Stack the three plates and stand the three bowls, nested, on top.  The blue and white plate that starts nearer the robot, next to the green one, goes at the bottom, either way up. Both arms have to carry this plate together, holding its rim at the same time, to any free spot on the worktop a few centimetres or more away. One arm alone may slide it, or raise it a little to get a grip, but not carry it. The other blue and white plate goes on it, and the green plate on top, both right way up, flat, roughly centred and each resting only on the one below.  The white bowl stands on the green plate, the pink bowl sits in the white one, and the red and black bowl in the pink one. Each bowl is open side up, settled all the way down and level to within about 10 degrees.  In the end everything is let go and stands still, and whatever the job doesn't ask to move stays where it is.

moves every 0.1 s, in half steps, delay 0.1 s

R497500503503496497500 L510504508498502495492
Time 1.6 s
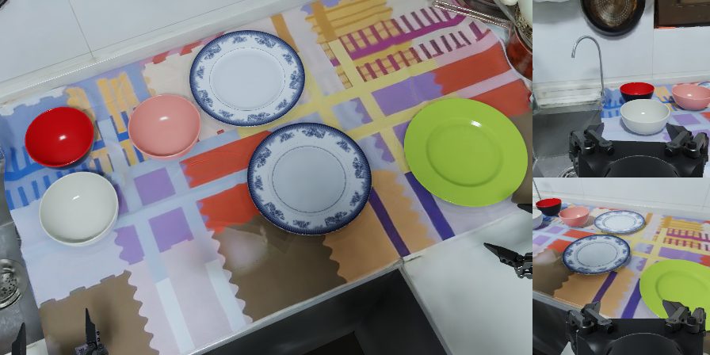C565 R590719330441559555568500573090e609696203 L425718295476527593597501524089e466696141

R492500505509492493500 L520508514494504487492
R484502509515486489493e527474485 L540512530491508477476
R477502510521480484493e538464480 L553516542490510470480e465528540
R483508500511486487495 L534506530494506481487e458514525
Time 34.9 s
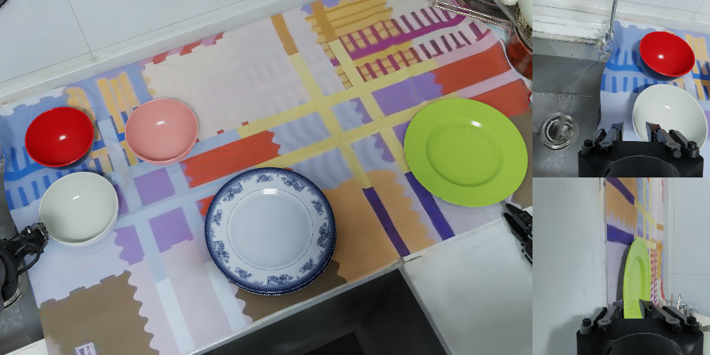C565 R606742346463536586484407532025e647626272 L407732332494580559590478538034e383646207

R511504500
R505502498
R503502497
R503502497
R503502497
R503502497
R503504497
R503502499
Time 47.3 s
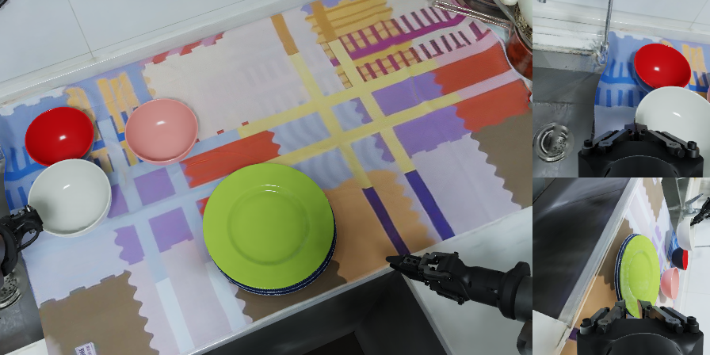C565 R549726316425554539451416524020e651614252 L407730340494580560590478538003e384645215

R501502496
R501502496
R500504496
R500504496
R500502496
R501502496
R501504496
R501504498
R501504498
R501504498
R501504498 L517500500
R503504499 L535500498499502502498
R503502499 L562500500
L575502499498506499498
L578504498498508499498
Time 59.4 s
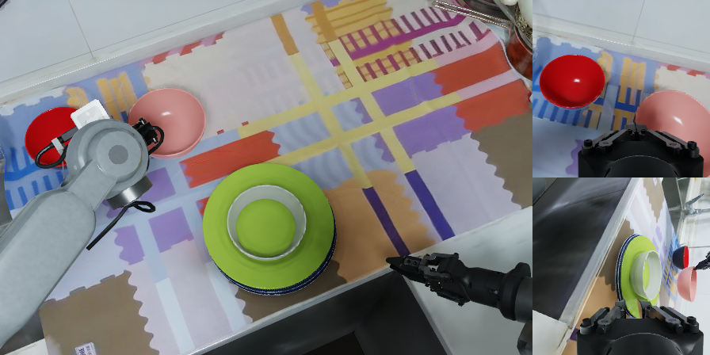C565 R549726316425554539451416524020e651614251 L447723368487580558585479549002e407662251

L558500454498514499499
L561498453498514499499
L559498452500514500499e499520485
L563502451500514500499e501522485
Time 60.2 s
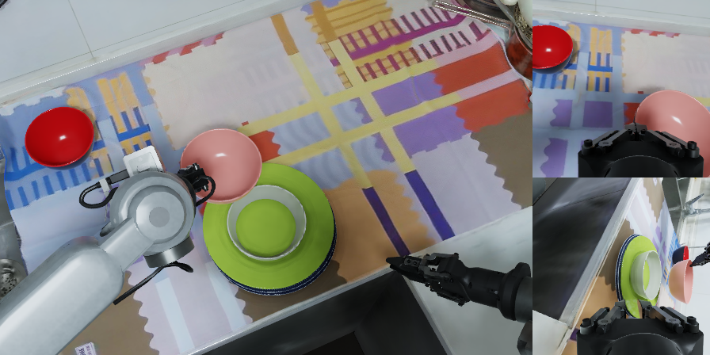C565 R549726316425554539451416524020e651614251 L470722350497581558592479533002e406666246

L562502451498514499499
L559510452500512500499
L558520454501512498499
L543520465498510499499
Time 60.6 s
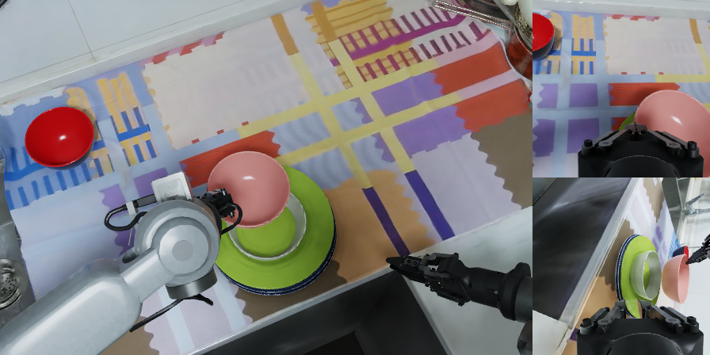C565 R549726316425554539451416524020e651614251 L481724341502581558595479525002e407668245

L525528480
L515536489
L513542488e503504499
L509528493e499496502
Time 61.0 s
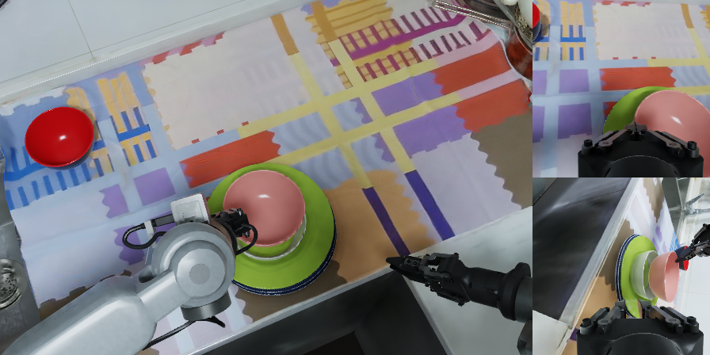C565 R549726316425554539451416524020e651614251 L485730337504582557595479523002e408670245

L503520499
L502520501
L503520499
L503520497
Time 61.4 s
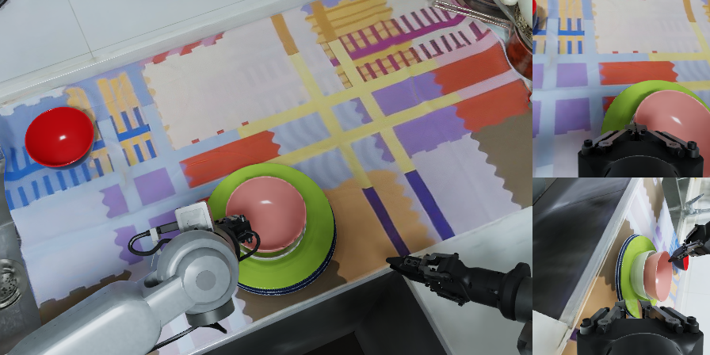C565 R549726316425554539451416524020e651614251 L485734337503582557595480523002e408670245

L504518500
L503514499
L503512499
L502514501
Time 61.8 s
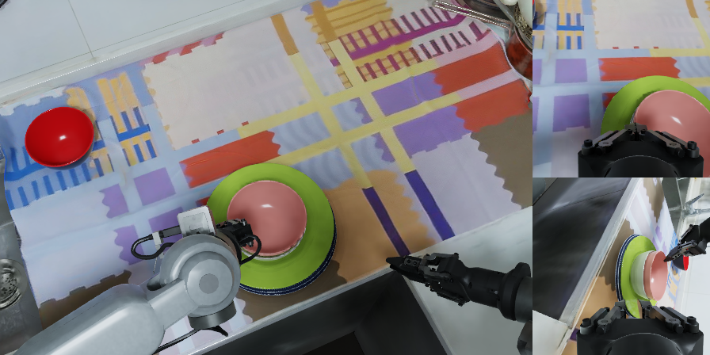C565 R549726316425554539451416524020e651614251 L486736337504582558595480523002e408671244

L503512499500500500516
L503506499500500500516
L503502499500500500513
hold
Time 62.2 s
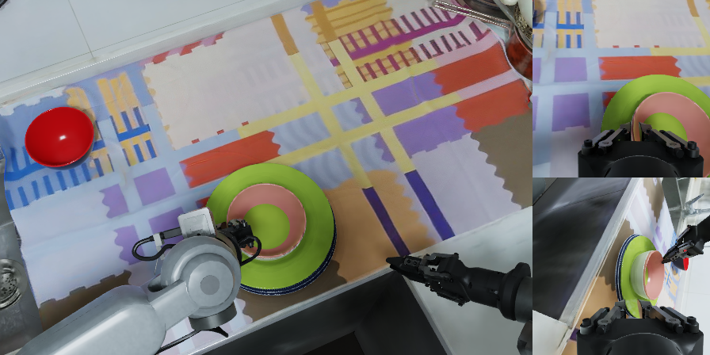C565 R549726316425554539451416524020e651614251 L486737337503582558595480523016e408672244

hold
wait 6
L498490495
L497478490
L477466493
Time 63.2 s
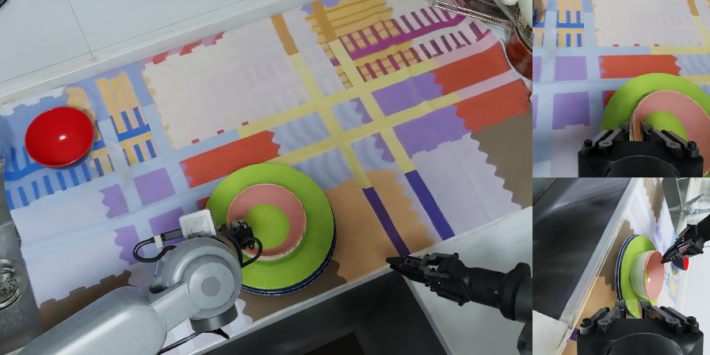C565 R549726316425554539451416524020e651614251 L486736336503582557595480523017e407671243

L456460503501496498500
L437472514502492501508
L434486522502492501508
L428494526499492502506
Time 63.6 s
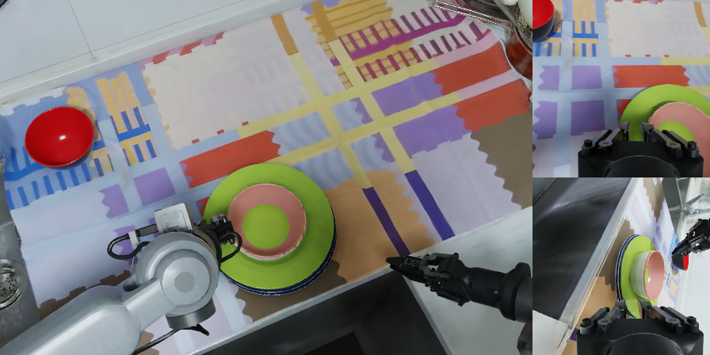C565 R549726316425554539451416524020e651614251 L476731337501582558594479527023e403668240

L450496519
L454494521502494501506
L443498521502494501506
L424496526501490503500
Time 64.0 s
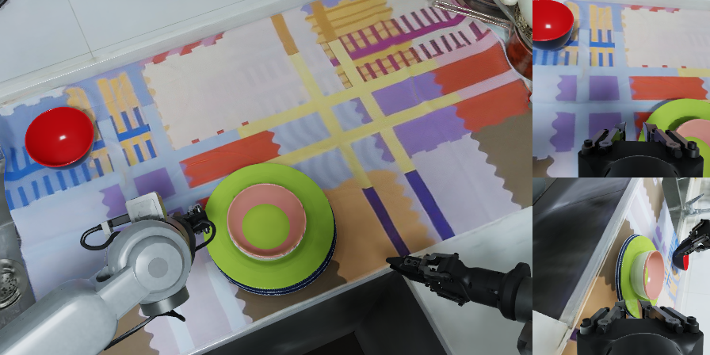C565 R549726316425554539451416524020e651614251 L465731341498582558593480531029e400666238

L450496519500494500500
L452494520500494500506
L438496523502494501505
L423494528501492503500
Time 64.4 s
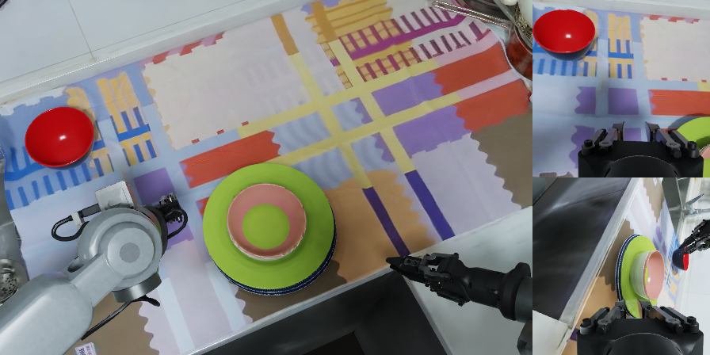C565 R549726316425554539451416524020e651614251 L454731345496582558592481534034e398664236

L446496518499494502500
L452494520500494500500e497500492
L440496522500492500500e495500492
L422498526502490501500
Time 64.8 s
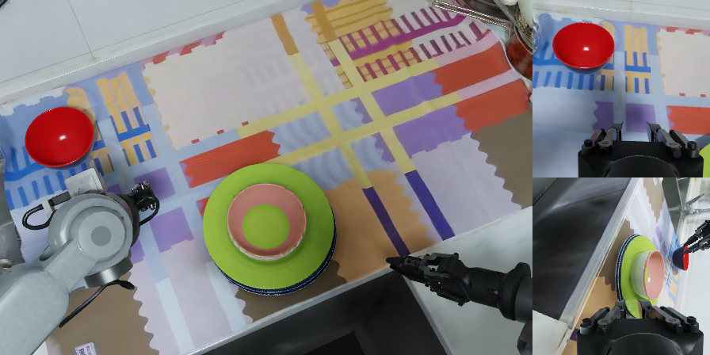C565 R549726316425554539451416524020e651614251 L442730349492582557590482539034e396663234

L449498517502494501500
L448496519501494503500
L439496524499494502500
L423494528500490500500
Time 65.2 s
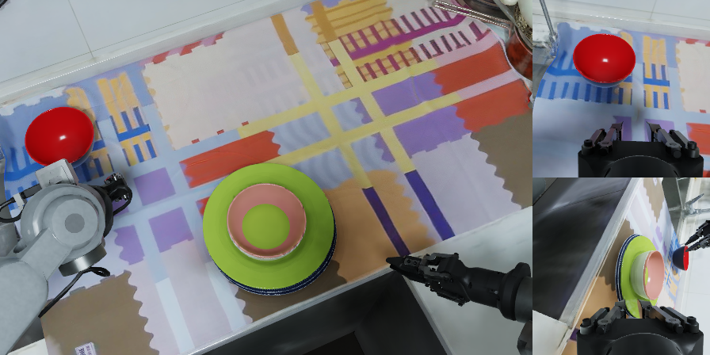C565 R549726316425554539451416524020e651614251 L431730353489582557589483542034e395662233

L446494518502492501500
L449496517502494501500
L442496523500494500500e495478507
L422494526499490502500e494474510
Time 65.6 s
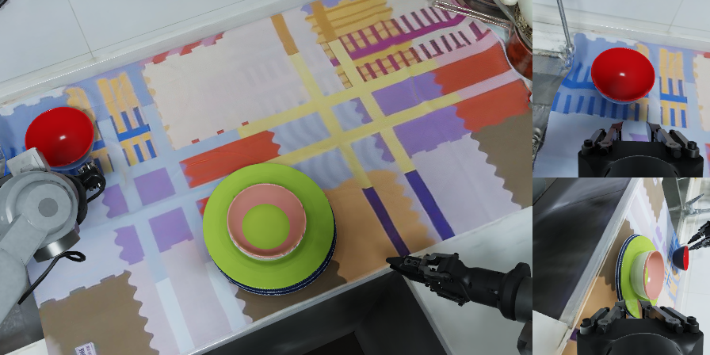C565 R549726316425554539451416524020e651614251 L421730357486581557587482546034e395660233

L444494517501494503500
L452498514499494502500
L451500516
L450494519502494501500
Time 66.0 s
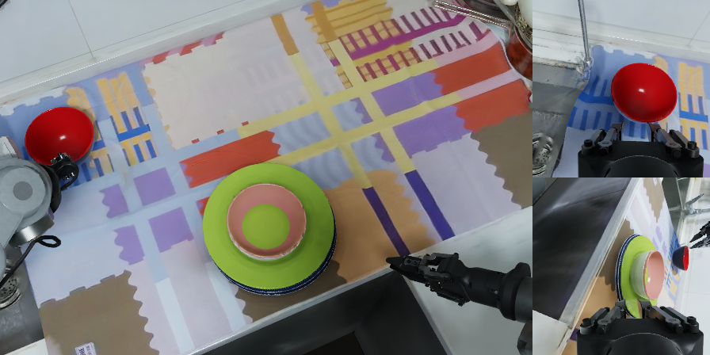C565 R549726316425554539451416524020e651614251 L410730360483581556585483550034e394657235

L458496516502494501500
L469496514e498478510
L477494509e496476509
L478494507499496502500
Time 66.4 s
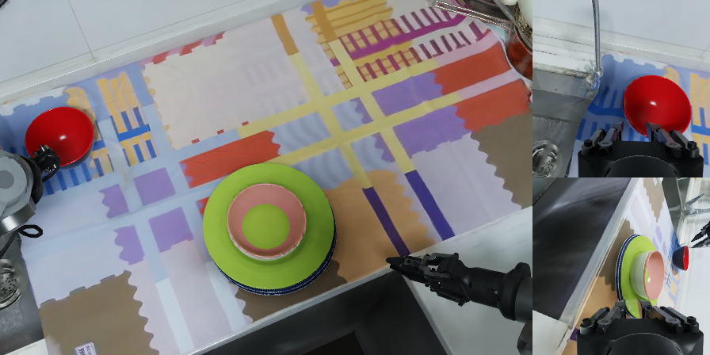C565 R549726316425554539451416524020e651614251 L404730362482581556584483552034e394655236

L481498506
L485496507
L483496506
L483496506502498501500e498480506
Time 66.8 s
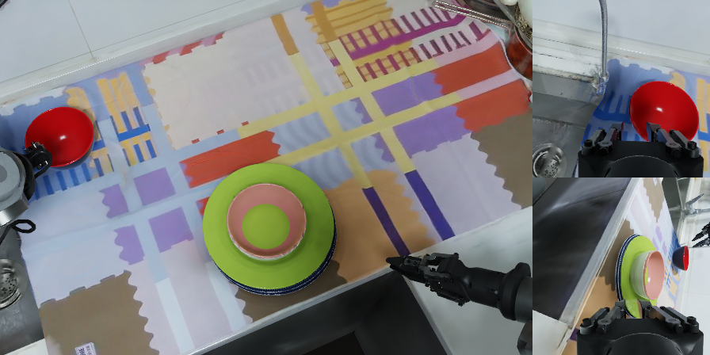C565 R549726316425554539451416524020e651614251 L400730363481581555583484553034e394653237

L483496506e497478507
L488496504
L492496503
L497496501
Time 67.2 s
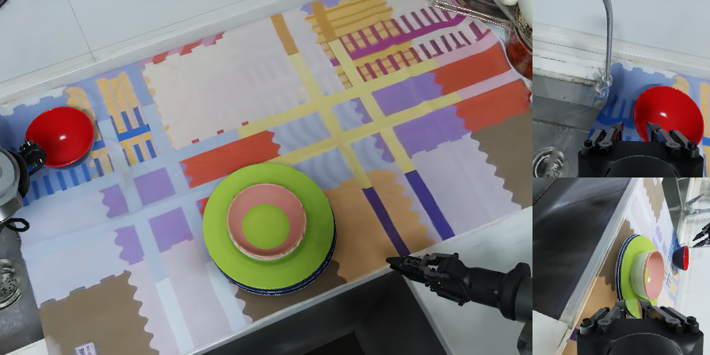C565 R549726316425554539451416524020e651614251 L398730364479581555583484554034e394651238

L499496502
hold
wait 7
L497512507
L496526516
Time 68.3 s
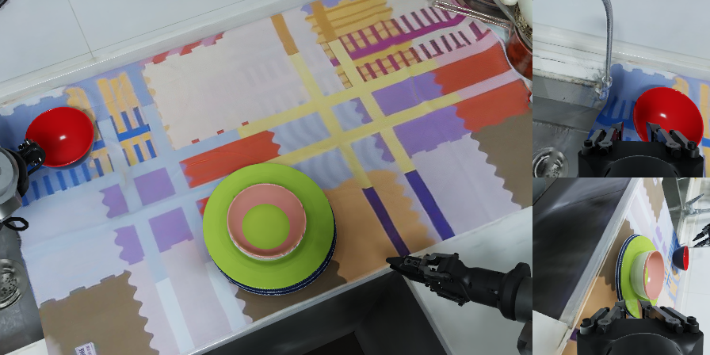C565 R549726316425554539451416524020e651614251 L398729365480580556583483554034e395651239

L493542523
L490552526
L487542518
L487532512
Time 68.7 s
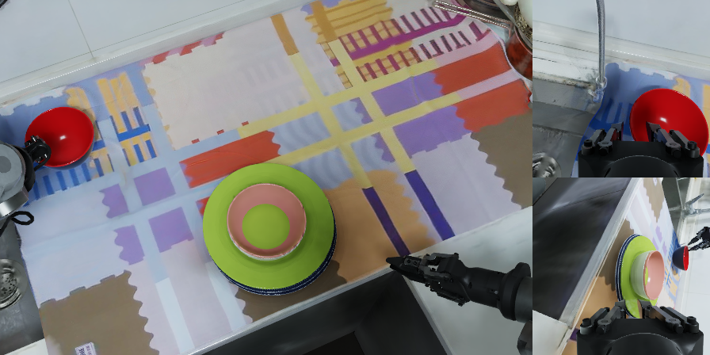C565 R549726316425554539451416524020e651614251 L397737370480581556583483553034e398653243

L491516507498498499465
L497508501498498499465e503494508
L498504499500500500477
hold
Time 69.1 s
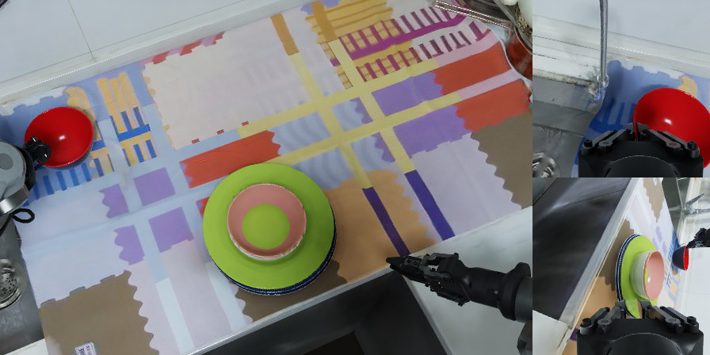C565 R549726316425554539451416524020e651614251 L396739371480581555583483554005e399654245

hold
hold
L499486497
L499468497
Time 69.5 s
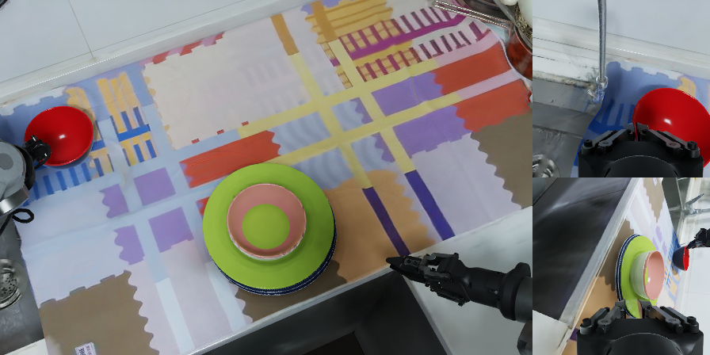C565 R549726316425554539451416524020e651614251 L396739371480581555583484554005e399652245

L501436503
L504410506
L503420508
L504440506
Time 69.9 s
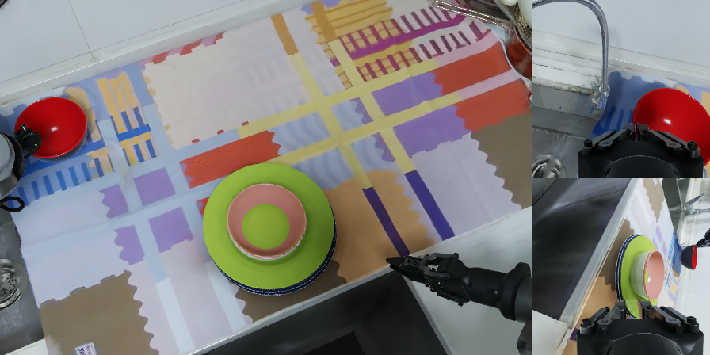C565 R549726316425554539451416524020e651614251 L396725371480581555583484554005e397648244

L504472501
L503486503e497486501
L501496503e499488502
L499494502
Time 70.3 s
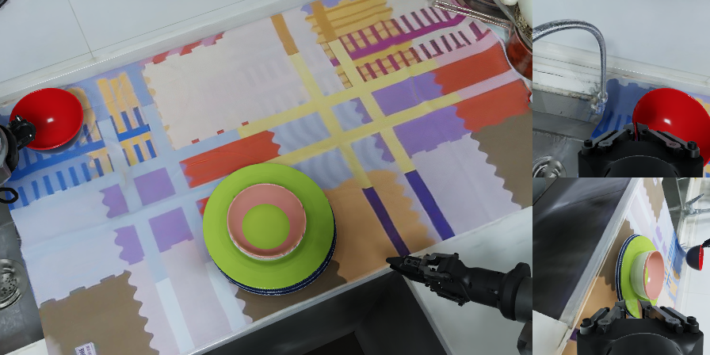C565 R549726316425554539451416524020e651614251 L396723370480581555583484554005e396646243

L501494503
L501496503
L501496503
L501496503
L501496503
L501496503
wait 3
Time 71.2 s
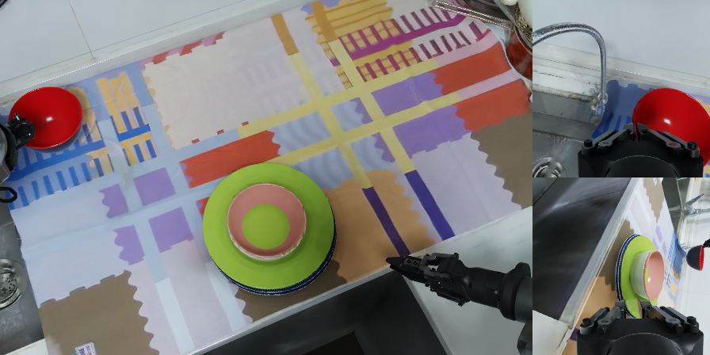C565 R549726316425554539451416524020e651614251 L396722371480581555583484554005e395645243

hold
L517498494
L535498486500504500496
L557498479500508500496
L566498472500508500496
L573498470501508498496
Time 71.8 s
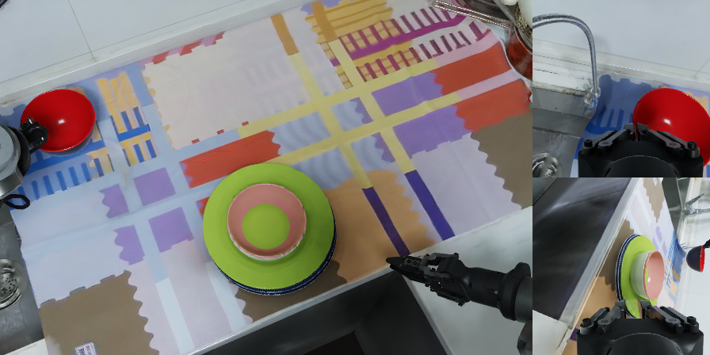C565 R549726316425554539451416524020e651614251 L405721367482580556584483551005e394645241

L573498470501508498496
L572498470500508500496e495494492
L573498470498510499496e496494494
L544500480498508499496
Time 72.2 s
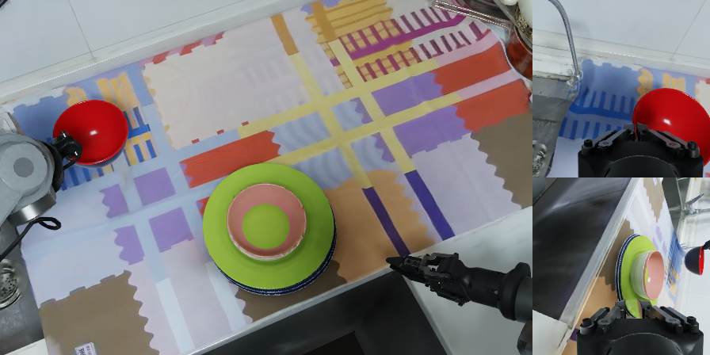C565 R549726316425554539451416524020e651614251 L420720362486581557587483546005e393645239

L543498482500506500496
L552496475500506500496
L575498471500508500496
L546500479
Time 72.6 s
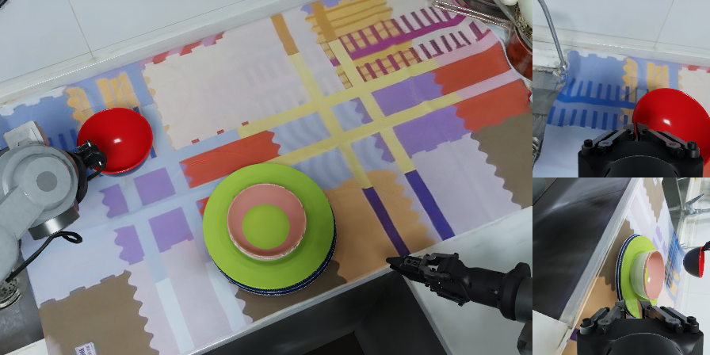C565 R549726316425554539451416524020e651614251 L430718358488580558589482543005e393645239

L549502478500506500496
L558500473500506500496
L574500468501510498496
L548502480498508499496
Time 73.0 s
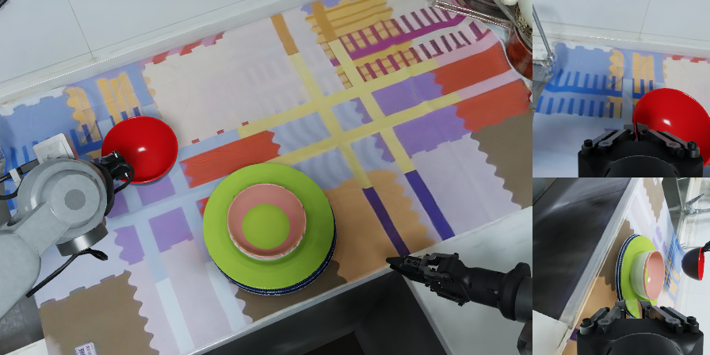C565 R549726316425554539451416524020e651614251 L441717354491580560590481539005e393646239

L545502479498506499496
L555500474500506500496e507520505
L574498468500508500496e510524508
L551500479
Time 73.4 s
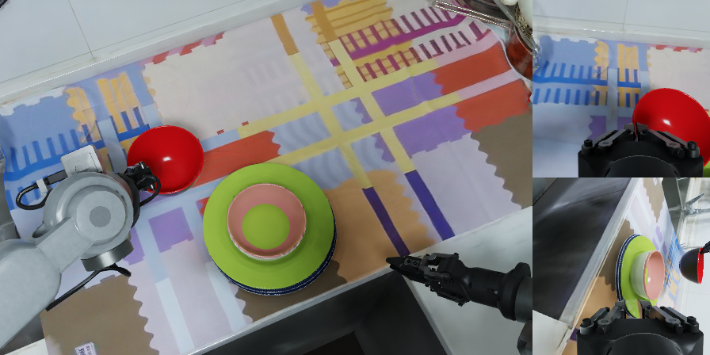C565 R549726316425554539451416524020e651614251 L452717349493580559592482535005e395648241

L548502482501506498496
L554506476500506500496
L573508470500510500496
L548506480500508500496
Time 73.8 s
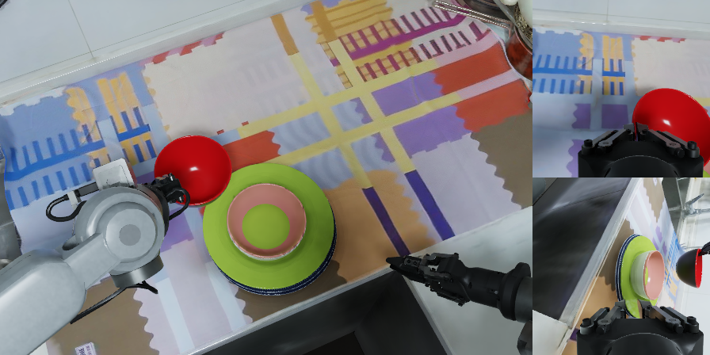C565 R549726316425554539451416524020e651614251 L463717345497580560593481531005e397650243

L545508479500506500496
L554512476500506500496
L575516467498508499496
L545510479
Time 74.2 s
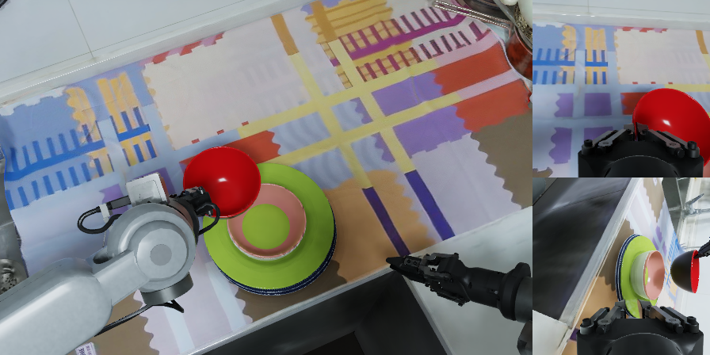C565 R549726316425554539451416524020e651614251 L474718341499580560594481527005e399652246

L544514480500506500496
L550522476500506500496
L558526473498508499496
L537536482
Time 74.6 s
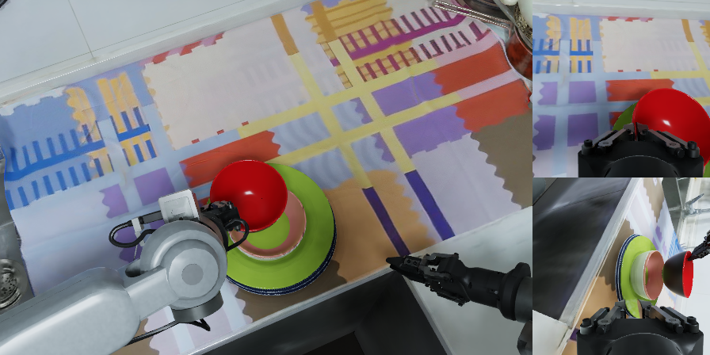C565 R549726316425554539451416524020e651614251 L484721337502580560595480523005e403655249

L520544488
L513548488
L509530493
L504524495
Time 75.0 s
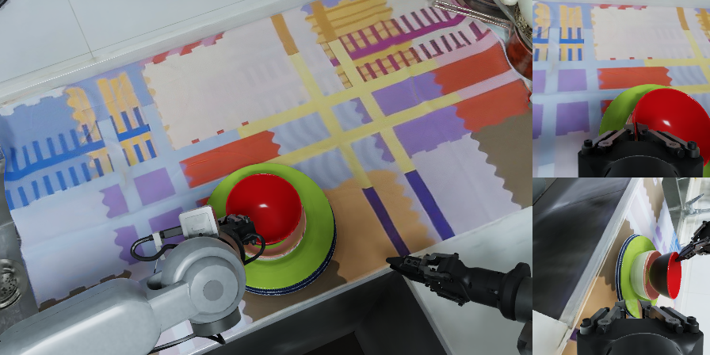C565 R549726316425554539451416524020e651614251 L487728336502580560595480522005e405659250

L503524499
L501526496
L501522496
L501520496
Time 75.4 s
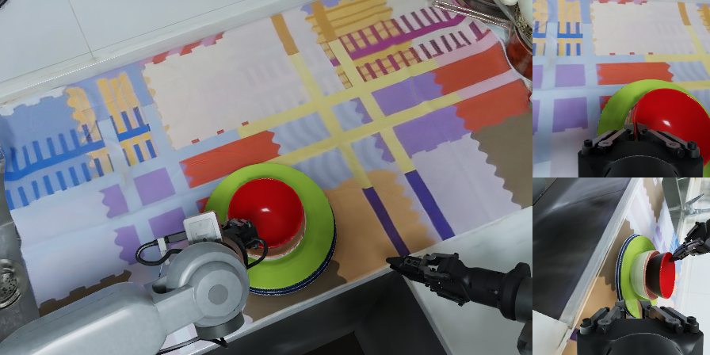C565 R549726316425554539451416524020e651614251 L488732336502580560595480522005e406660250

L501516498
L499516497
L499516497
L499514497500500500514
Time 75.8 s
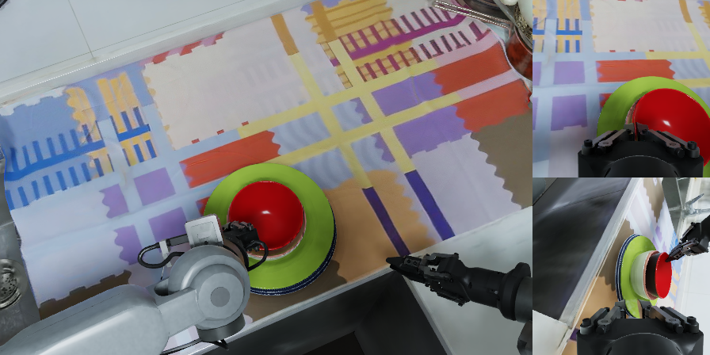C565 R549726316425554539451416524020e651614251 L488734336502580560595480522005e406661250

L499508497500500500513
L499504497500500500510
L499506497
L499506497
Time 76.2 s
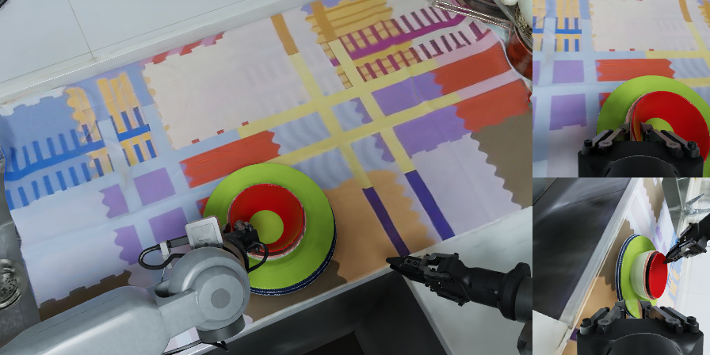C565 R549726316425554539451416524020e651614251 L488735336503579561595480522016e406662250

L497506497
L497506497
L497506497
L497506497
L497506497
L499504497
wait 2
L500492494
L500484489
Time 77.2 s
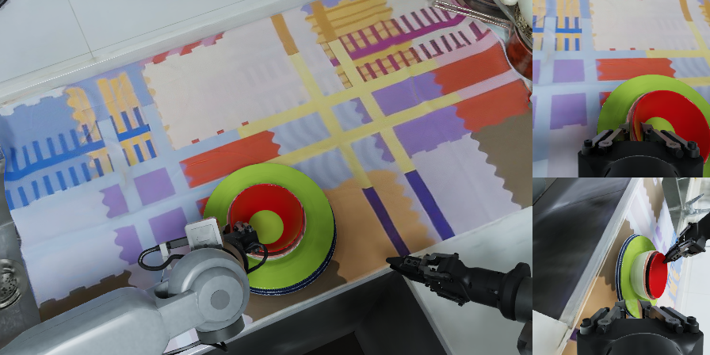C565 R549726316425554539451416524020e651614251 L488735335502580561595480522016e406661249

L495464474500500500505
L486450463500500500505
L480450452500502500513
L475456448502502501511
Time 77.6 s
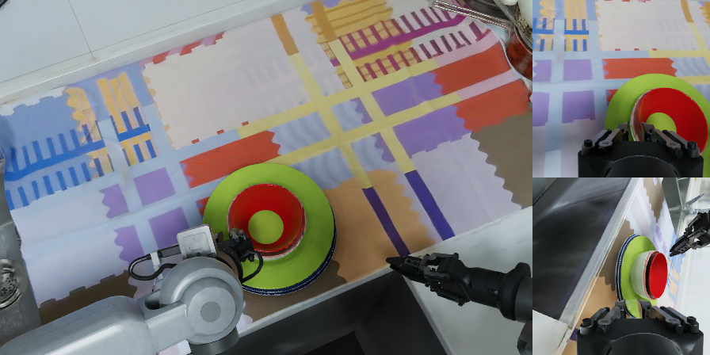C565 R549726316425554539451416524020e651614251 L484728328502580560595480523023e402659245

L477466453502502501507
L483470459501500498512
L484474464501500498511
L485478471500500500507
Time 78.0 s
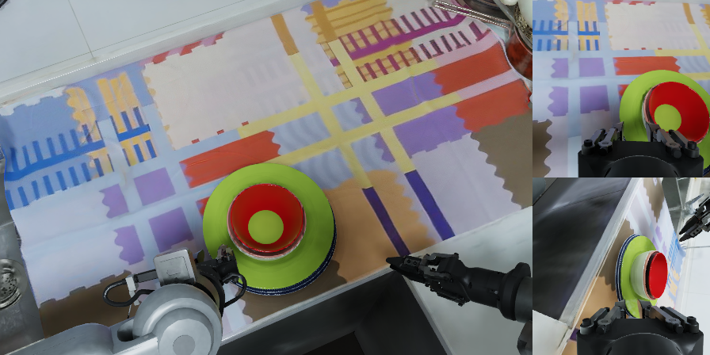C565 R549726316425554539451416524020e651614251 L480722319502580560595480523038e396655238

L488482476
L490484481
L492488486e486476491
L495490490502502501505e489474496
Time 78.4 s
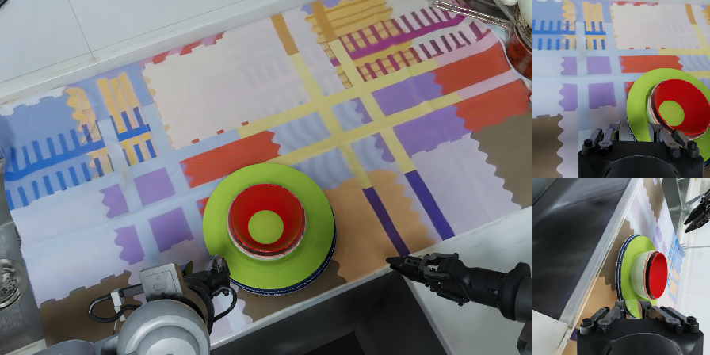C565 R549726316425554539451416524020e651614251 L477720315502580560595480523040e393653235

L494490489502502501505
L492492486
L494490489
L496490488
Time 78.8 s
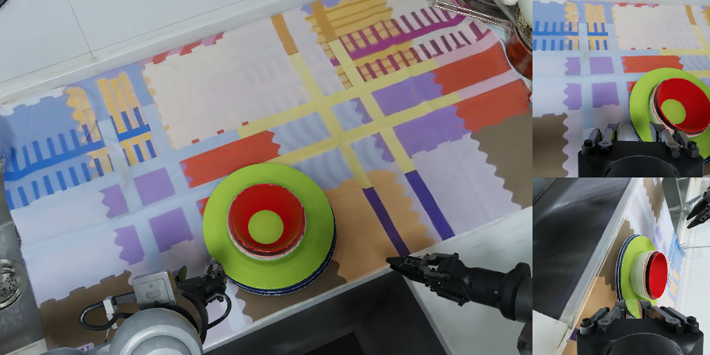C565 R549726316425554539451416524020e651614251 L476719313502580560596481522044e391650233

L498494493
L501496498e497488503
Le499488504
hold
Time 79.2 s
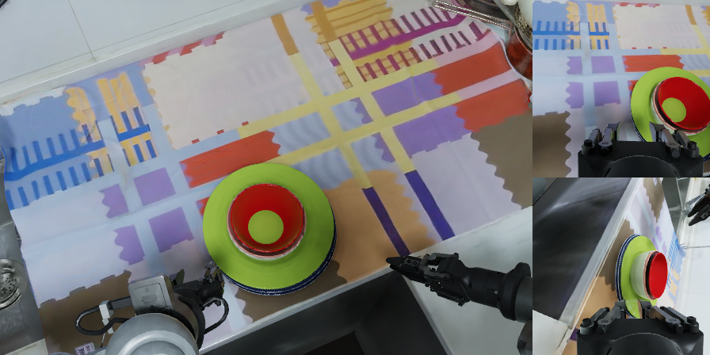C565 R549726316425554539451416524020e651614251 L475718312502580561596481522044e391649232

hold
hold
hold
hold
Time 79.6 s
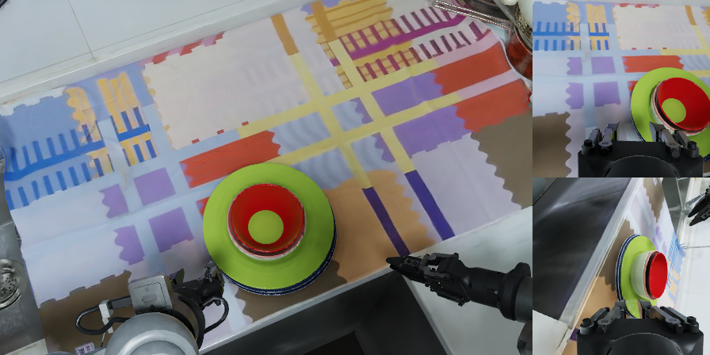C565 R549726316425554539451416524020e651614251 L475718312502580561596481522044e391649233

hold
hold
hold
hold
